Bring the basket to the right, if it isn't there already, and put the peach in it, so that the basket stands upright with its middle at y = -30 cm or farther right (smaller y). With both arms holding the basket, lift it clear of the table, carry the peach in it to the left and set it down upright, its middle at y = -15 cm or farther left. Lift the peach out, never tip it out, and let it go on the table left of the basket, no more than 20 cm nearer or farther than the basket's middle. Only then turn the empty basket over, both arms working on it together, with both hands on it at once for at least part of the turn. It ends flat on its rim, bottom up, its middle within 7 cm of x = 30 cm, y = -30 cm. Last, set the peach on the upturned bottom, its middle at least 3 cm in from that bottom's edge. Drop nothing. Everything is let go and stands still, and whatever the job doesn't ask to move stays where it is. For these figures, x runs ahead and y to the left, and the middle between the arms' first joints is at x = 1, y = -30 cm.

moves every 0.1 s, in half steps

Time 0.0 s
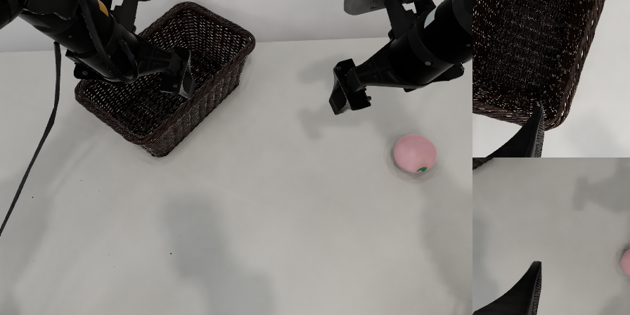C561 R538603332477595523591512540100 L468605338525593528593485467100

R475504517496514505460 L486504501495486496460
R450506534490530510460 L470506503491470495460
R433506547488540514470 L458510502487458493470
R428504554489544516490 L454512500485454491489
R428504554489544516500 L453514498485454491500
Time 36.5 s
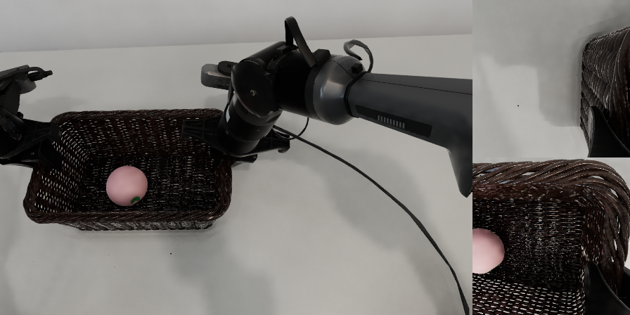C561 R490634326473596510596528499013 L422634325525597505597475499013

R498516501 L499518496
R498516501 L499518496
R498514501 L499516496
R501514502 L501512494
R501512502 L501510494
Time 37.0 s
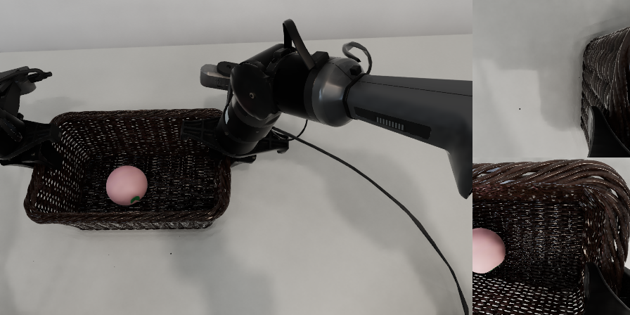C561 R489634326472595511596528499013 L422635326525597506597475498013

R501510502 L502508493
R502510499 L502508493
R502510499 L502508493
R502508499 L502508493
R502510499 L502508493
R502508499 L502508493
R502508499 L502508493
R502508499 L502508493
R502510499 L504506495
R502508499 L502508493
R502508499 L502508493
R502510499 L502508493496500498533
R502510499 L502506493496500498533
R503510498 L502504493497502500523
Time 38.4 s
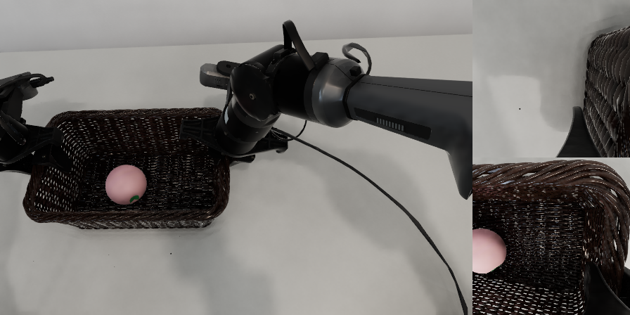C561 R489634327472595512596529499013 L422638325525597504597475501042

R505510496 L503492498500506500505
R505510496 L503488500502506499500
R505508496 L503490500
R503508498 L502490503
R503508498 L490448500503504500540
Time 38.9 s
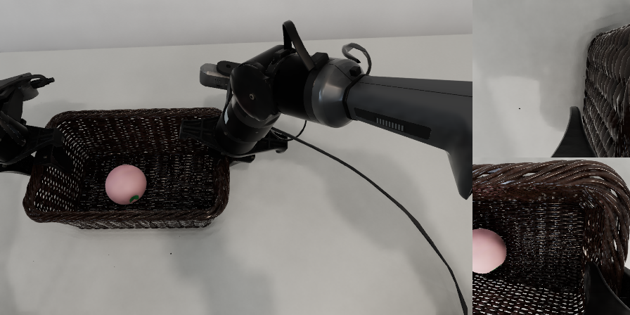C561 R489634327472595512596529499013 L422637325526597504597474500052

R505508496 L479408499502502503540
R503508498 L499394493506502511528
R503508498 L525400483506502521510
R505508496 L556442477504502522500
R505508496 L571478477504502522500
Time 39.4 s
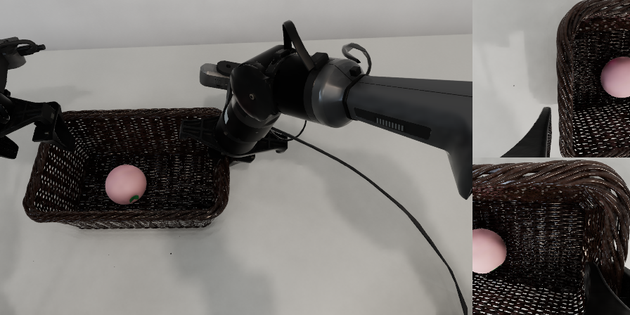C561 R489634327471595512596529499013 L427619323518598508598482496088

R503508498 L572502482505502519500
R503508498 L569522484505500519500
R505508496 L565532490506500518500
R505508496 L561534493508500517500
R505508496 L542526498508500514500
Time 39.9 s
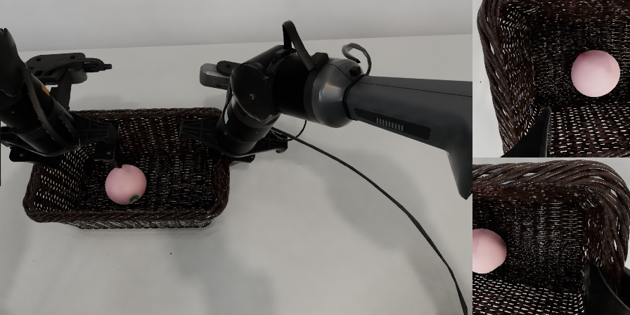C561 R489634327471595512596529499013 L443623319507599510600494494088

R505508496 L527532502506498511500
R505508496 L515538503503500510500
R505508496 L512542503502500509500
R505508496 L511538504503500508500
R505508496 L508532504503500508500
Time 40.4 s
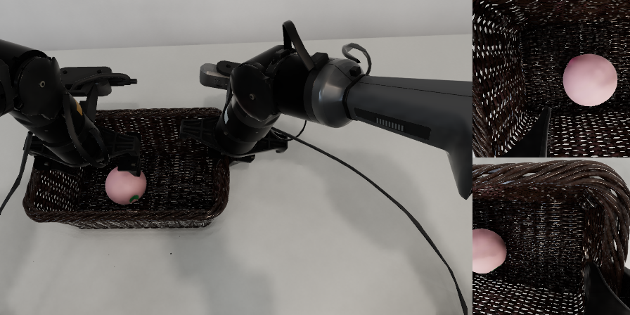C561 R489634327471595512596529499013 L447628319502599512600499494088

R505508496 L506526505502502506500
R505508496 L505524504502502506500
R505508496 L505524504502502506500
R505508496 L507526502502500506500
R505508496 L504522502
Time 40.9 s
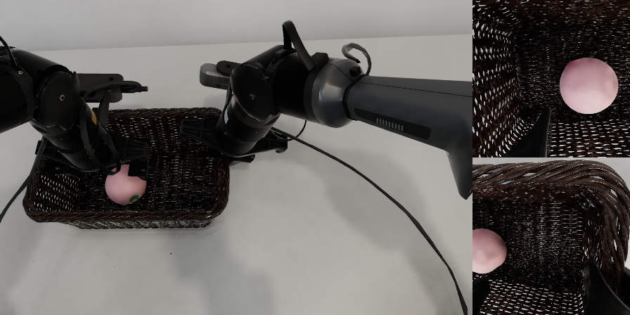C561 R489634327471595512596529499013 L448632319500599513600501494088

R505508496 L501516502
R505508496 L498512501
R505508496 L498510501
R505508496 L498510501
R505508496 L498508501
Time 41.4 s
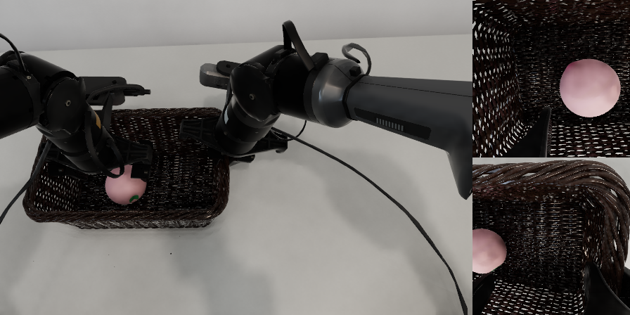C561 R489634327471595512596529499013 L448633319499599513600502494088

R505508496 L500506500
R505508496
R505508496
R505508496
R505508496
R505508496
R505508496
R505508496
R505508496 L502528506
R505508496 L504558512
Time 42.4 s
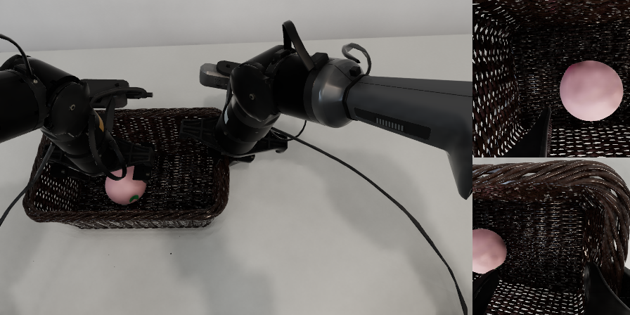C561 R489634327471595512596529499013 L449636320498599513600503494088

R505508496 L504556512
R505508496 L503546510
R505508496 L500536510
R505508496 L499532508
R505508496 L498530507
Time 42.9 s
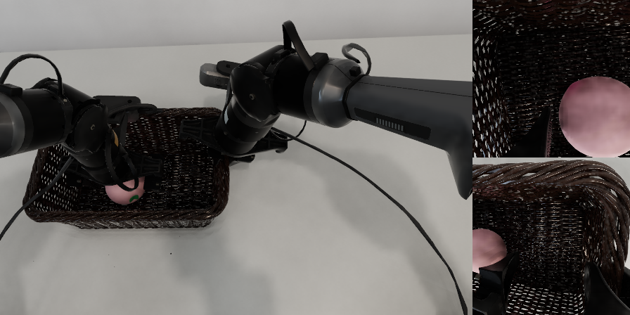C561 R489634327471595512596529499013 L449646321498599513600503493088

R505508496 L498518504500500500495
R505508496 L498508504500500500495
R505508496 L497502502500500500490
R505508496 L497500502500500500490
R505508496 L497498502500500500490
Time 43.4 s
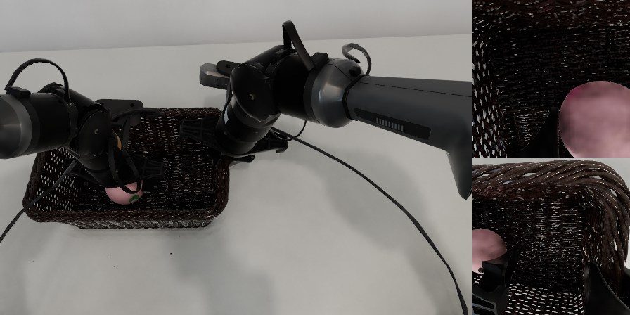C561 R489634327471595512596529499013 L449648321498599513600503493076

R505508496 L497498502500500500490
R505508496 L497498502500500500490
R505508496 L498498501500500500490
R505508496 L498498501500498500490
R505508496 L498498501500500500490
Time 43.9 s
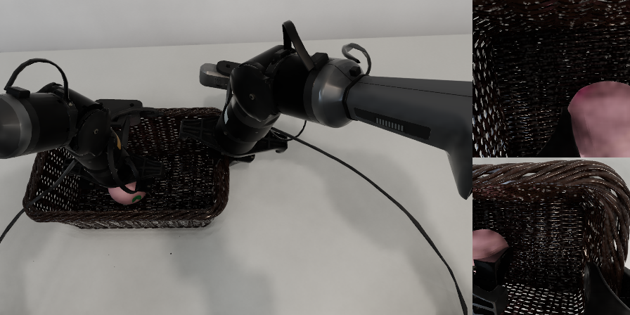C561 R489634327471595512596529499013 L449648321498599513600503493057

R505508496 L498498501500500500490
R505508496 L501498502500500500490
R505508496 L501498502500500500495
R505508496 L500498500500500500495
R505508496 L499454496502500499495
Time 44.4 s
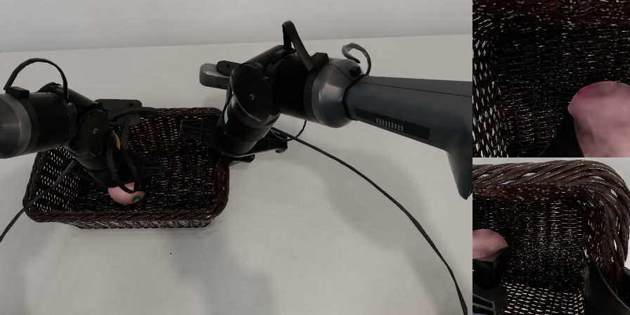C561 R489634327471595512596529499013 L449648322498599513600503493055

R505508496 L499408488502500499505
R505508496 L483376488
R505508496 L471368485500502497500
R505508496 L442384487
R505508496 L420398489496504495500
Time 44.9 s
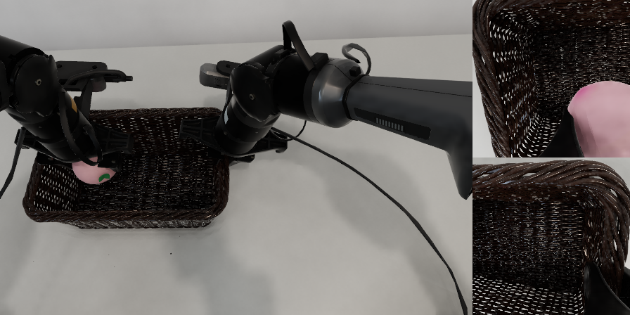C561 R489634327471595512596529499013 L444626320498599514600503492055

R505508496 L441438493
R505508496 L474468492
R505508496 L499488496
R505508496 L506492498
R505508496 L506492501
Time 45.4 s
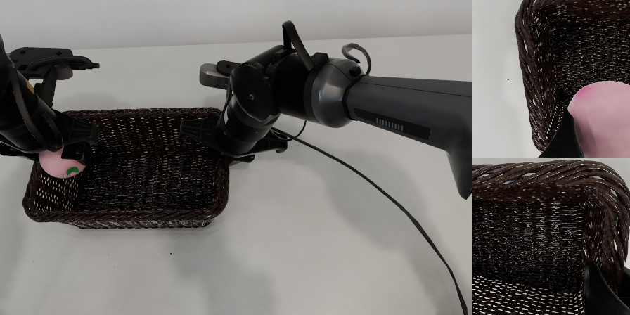C561 R489634327471595512596529499013 L436619319499599512600502491055

R505508496 L506492501
R505508496 L506494501
R505508496 L504496502
R505508496
R505508496
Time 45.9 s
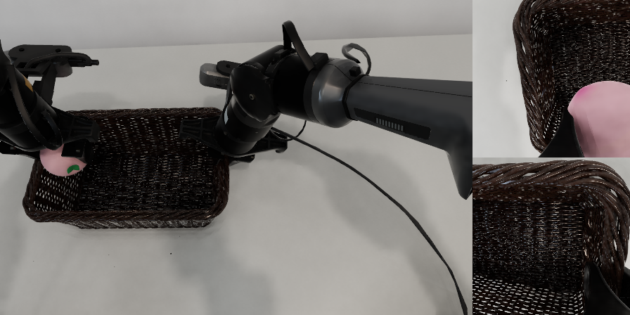C561 R489634327471595512596529499013 L436618320500599512600501491055

R505508496
R505508496
R505508496
R505508496 L470496501
R505508496 L440490504
R505508496 L418488506
R505508496 L442492504
R505508496 L444496503500504500500
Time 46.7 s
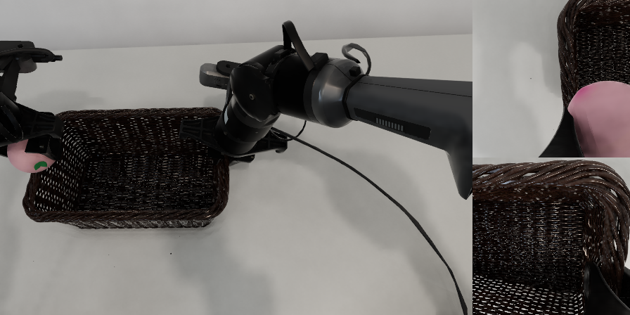C561 R489634327471595512596529499013 L425617320501599512600500492055

R505508496 L435500505
R505508496 L418502506499504498500
R505508496 L442504504
R505508496 L444516503
R505508496 L438524505
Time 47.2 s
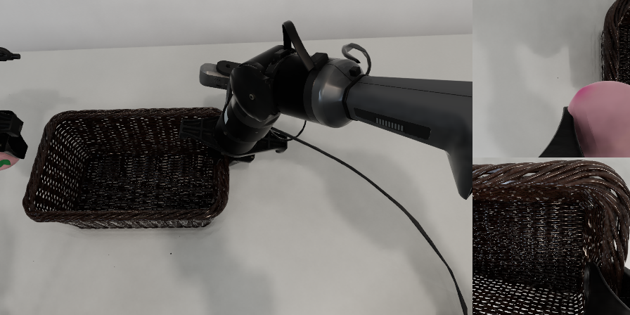C561 R489634327471595512596529499013 L412617321502599512600499490055

R505508496 L422530507496504498500
R505508496 L422544510
R505508496 L427556511
R505508496 L433562512502504499500
R505508496 L448576508
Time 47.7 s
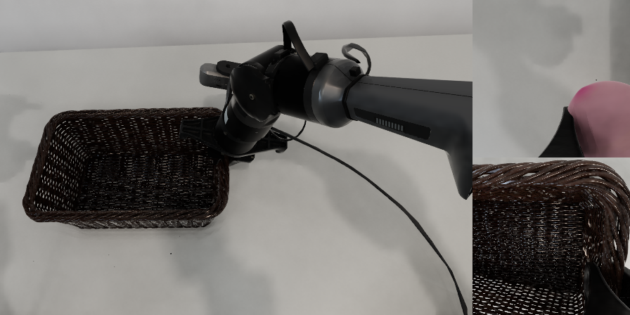C561 R489634327471595512596529499013 L398624322503599512599498489055

R505508496 L462588504498504497500
R505508496 L474590500
R505508496 L483568498
R505508496 L492558496
R505508496 L498554497
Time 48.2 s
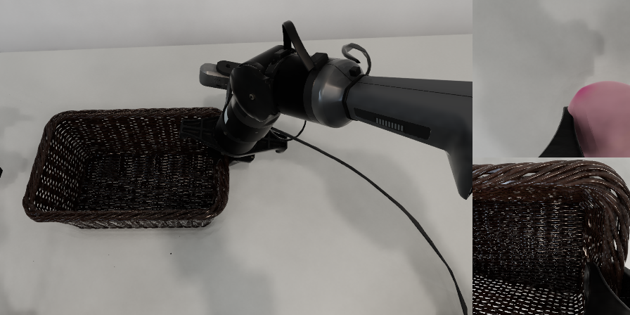C561 R489634327471595512596529499013 L392638323504599511599497487055

R505508496 L499554496
R505508496 L501550494
R505508496 L499542493
R505508496 L499536493
R505508496 L499534493
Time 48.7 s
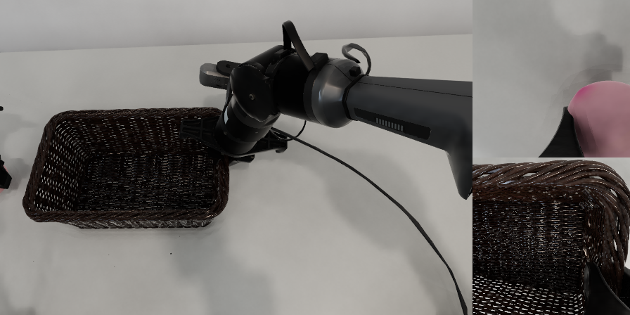C561 R489634327471595512596529499013 L392644324504599511599497487055

R505508496 L501532492
R505508496 L501532492
R505508496 L501532492
R505508496 L501526492
R505508496 L503520490
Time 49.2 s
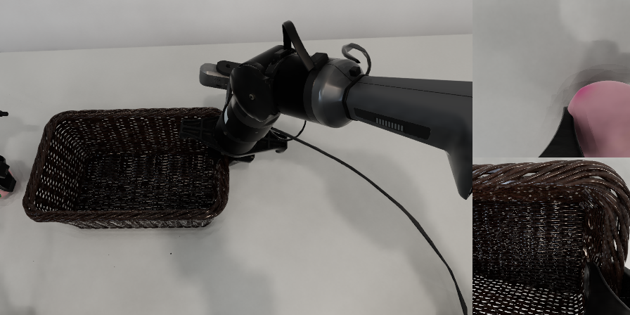C561 R489634327471595512596529499013 L392648324504599512599497487055

R505508496 L503516490
R505508496 L503514490
R505508496 L503514490
R505508496 L503514490
R505508496 L501512492
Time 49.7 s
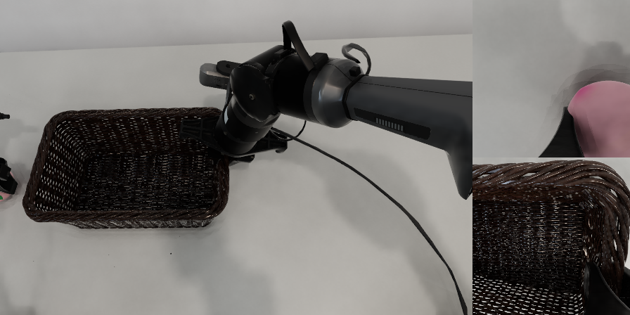C561 R489634327471595512596529499013 L392649323505599511599497487055

R505508496 L499506496
R505508496 L500504497
R505508496
R505508496
R505508496
R505508496
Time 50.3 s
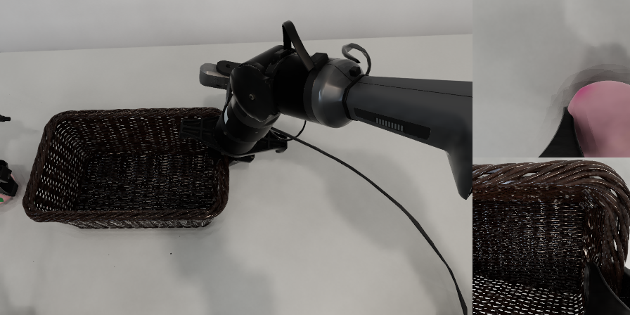C561 R489634327471595512596529499013 L392650323505599511599497487055

R505508496 L500500500502502499530
R505508496 L500500500502502499530
R505508496 L500500500500500500517
R505508496
R505508496
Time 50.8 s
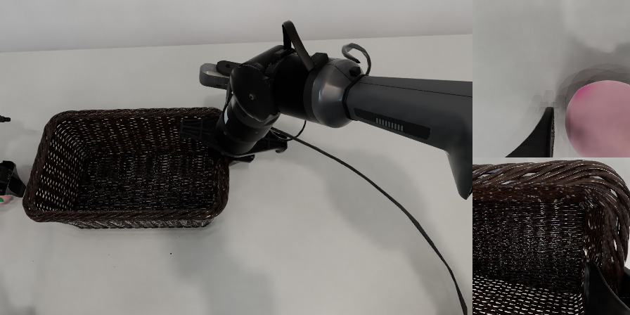C561 R489634327471595512596529499013 L392650323505599511599496486083

R505508496
R505508496
R505508496 L496450495499500498500
R505508496 L494402489498498497500
R505508496 L517370492497496490500
R505508496 L539360495495492484500
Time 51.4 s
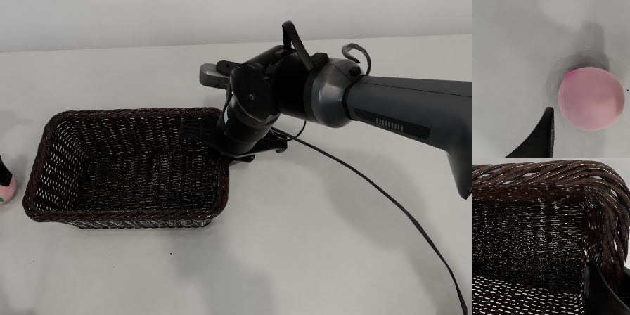C561 R489634327471595512596529499013 L393636322508599510599493488083

R505508496 L562392498494492482500
R505508496 L578422503492492481500
R505508496 L587442508494492482500
R505508496 L567458508497494487500
R505508496 L567478511497494487472
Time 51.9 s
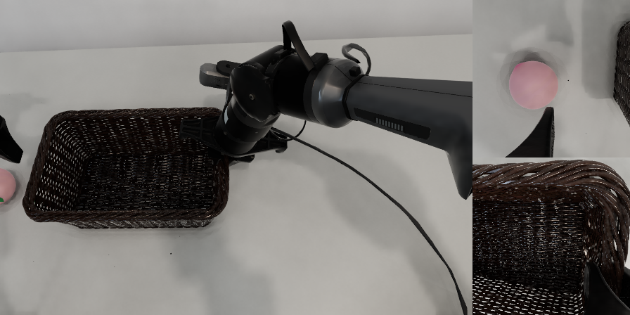C561 R489634327471595512596529499013 L406624323517598506598483495077

R505508496 L575496512496494485472
R505508496 L584506516496492485485
R505508496 L564508511497494487500
R505508496 L544524504498496491500
R505508496 L525536503
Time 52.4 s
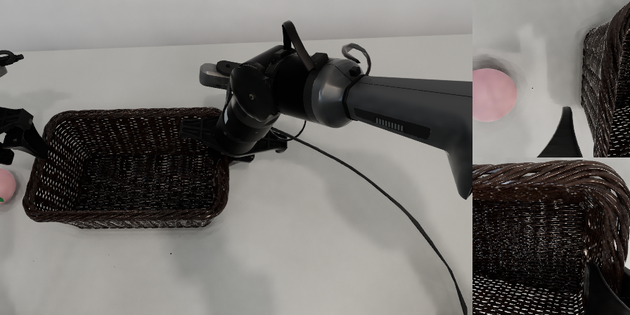C561 R489634327471595512596529499013 L417625324524597504597476498056

R505508496 L521540504
R505508496 L519536505
R505508496 L516528505
R506508495 L514522505
R505508496 L512518503
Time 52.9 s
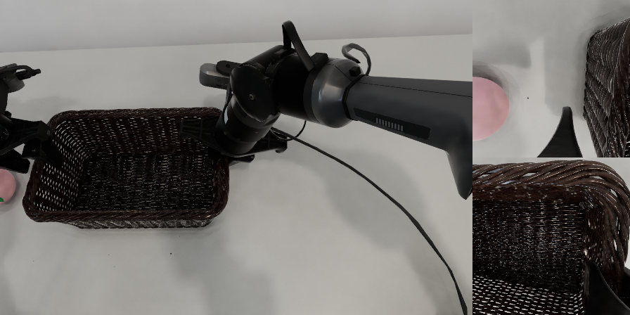C561 R489634327471595512596529499013 L419632324524597504597476500056

R505508496 L512518503
R506508495 L512516503
R505508496 L512516503
R505508496 L512512503
R505508496 L510508503
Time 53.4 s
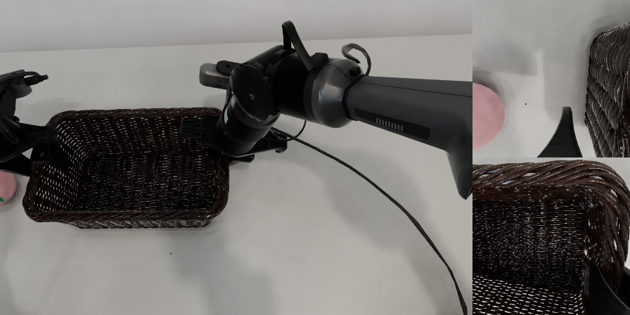C561 R489634327471595512596529499013 L420636325524597504597476500056

R505508496 L508502501
R505508496 L508500501
R505508496 L507500499
R505508496 L507500499
R505508496 L506500501
R505508496
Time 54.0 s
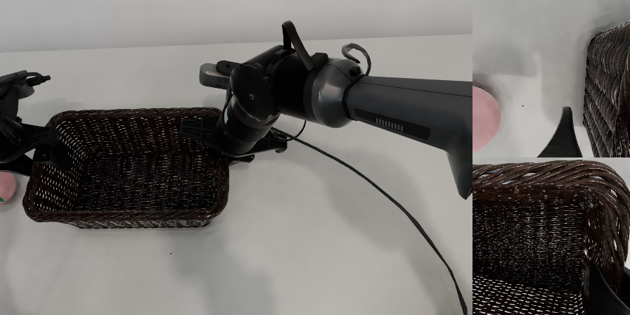C561 R489634327471595512596529499013 L421636325525597504597475500056

R505508496
R505508496
R505508496
R506508495
R505508496
R505508496
R505508496 L500500500499500498460
R505508496 L500500500499500498460
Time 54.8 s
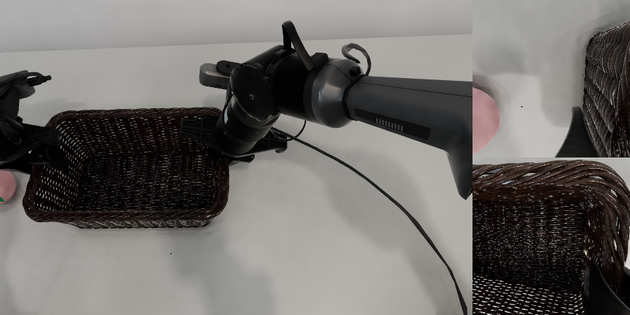C561 R489634327471595512596529499013 L421636325525597505597475499041

R505508496 L500500500499500498467
R506508495 L498498501500500500486
R506508495 L496498501500500500495
R506508495 L496498501500498500495
R506508495 L498498501
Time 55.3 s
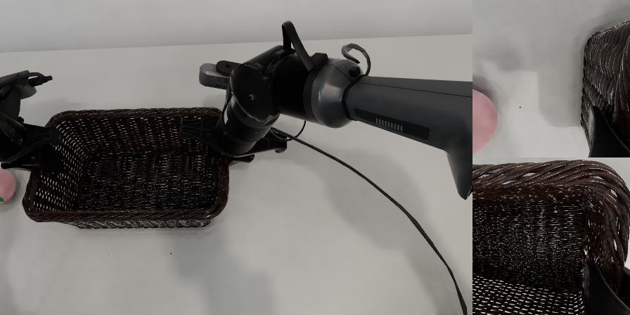C561 R489634327471595512596529499013 L422636325526597504597474499013

R522484506512500499490 L514474512514500502490
R538458516524500499490 L531450524528500501490
R561456529536500500490 L554448534538498500490
R576456539540498499490 L571452546544498498490
R571464539534498499490 L566464542538496496490
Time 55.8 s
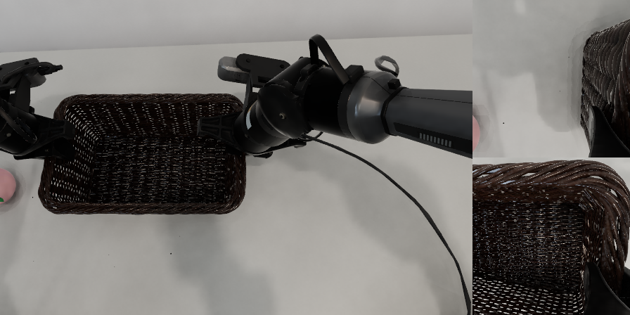C561 R496630331470591529595530503013 L429632329525595520597476493013

R570468542533498500490 L567468544536496497490
R576468545533498500490 L571468549536496497490
R581466549536498500490 L576466552538496496490
R582464553536496500490 L579466555540496496490
R581464556537496499490 L578468558540496496490
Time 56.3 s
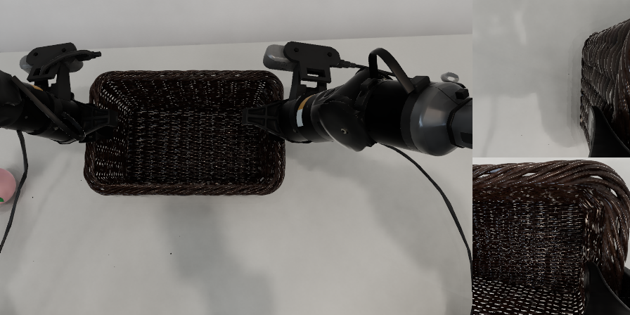C561 R511628339469583547595530509013 L444629337525588539597478488013

R580464557537496499490 L577470559540496496490
R556468540527496499490 L553474545530496497490
R554470544529496498490 L551476546530496497490
R561470549535496496490 L556476553533496497490
R562470550536498497490 L559476556536496497490
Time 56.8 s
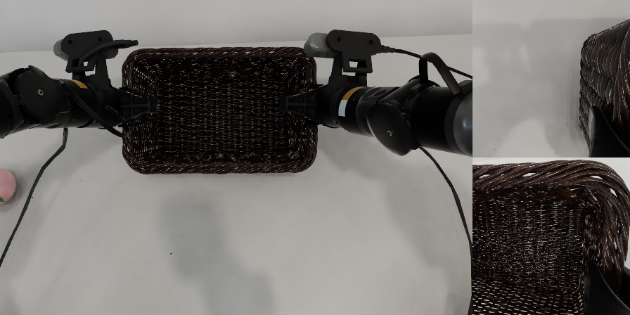C561 R523627348469572561595528515013 L456627346526579556597480484013

R558470559542498495490 L556478563542496495490
R554470567548498496490 L551478572548496496490
R536474569553498494490 L534480573555496495490
R522476564555498495490 L517482568555498495490
R511486553553498494490 L507494555555498495490
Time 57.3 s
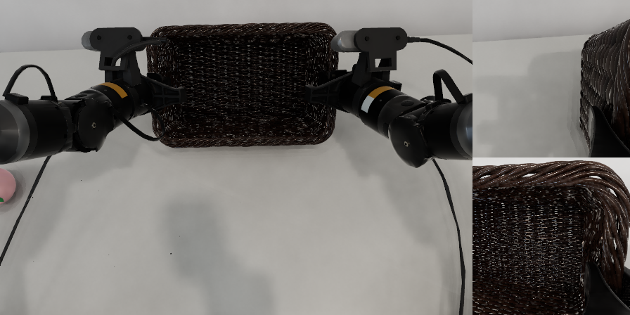C561 R531625359469553579595523522013 L464627358525561575597485480013

R506498543553500494490 L506504546555500495490
R505510529552500495490 L503514530556500497490
R507518515549500495490 L502522516552500498490
R506516505532502495490 L501518504534500499490
R506514498512502496490 L500512497517502499490
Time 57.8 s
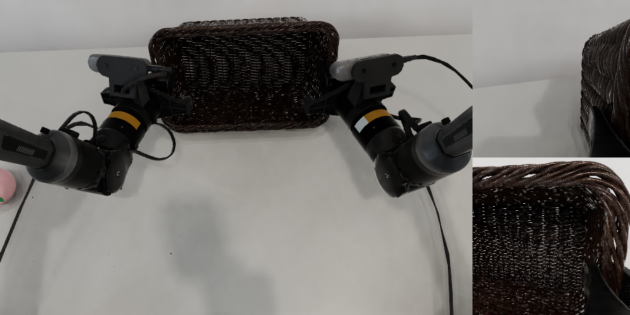C561 R531627365468521593595513529013 L465629365526529592597491476013

R503510498 L499510496
R502510499496500495520 L501508494500502500520
R502510499495500496520 L501508494498500501520
R503508500495500496515 L501506494498500501515
R501490504 L499500496
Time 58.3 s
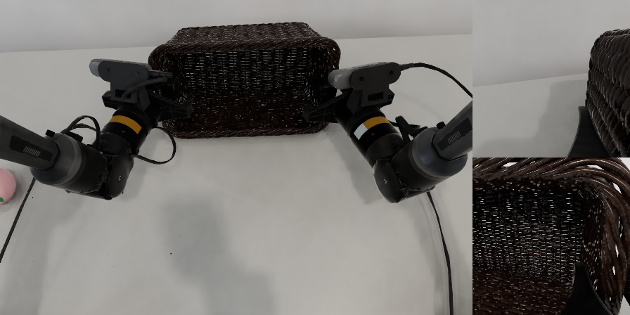C561 R532631364469523592595512529032 L465631365526528592597492476031

R499482506
R499480506
R499482506 L502496499
R501488494495502494500 L500494490494502505500
R501492484486504488500 L499494483486504508500
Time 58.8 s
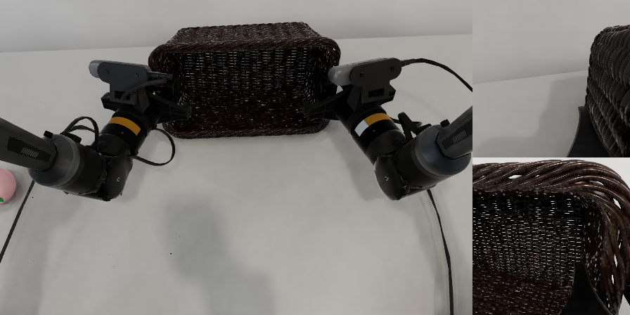C561 R532628364470525592595510529032 L464631364526531592597492476032

R501498479481504485500 L500496477481504512500
R504508482483502488500 L501498484487504510500
R505510486477504487500 L501500489480504510500
R504508489468504485500 L501498492471504512500
R503504490459502484500 L499494493464504513500
